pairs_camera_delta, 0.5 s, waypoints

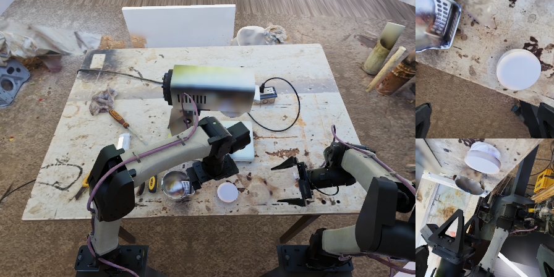R 213 138 744, -88 23 41, 12 96 -27, 89. L 13 130 768, -1 57 82, 92 -32 24, 89. Camera 856, -2 -55 -84

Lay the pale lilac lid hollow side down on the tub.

done
